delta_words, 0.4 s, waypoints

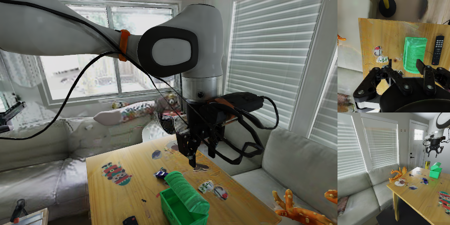R 84 278 365, 5 100 -4, -85 2 -52, 64. Camera 480, -1 37 93, 100 2 0

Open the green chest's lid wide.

R left 57 down 20 away 10 tipaway 17 ccw 1 tipright 25 close 8
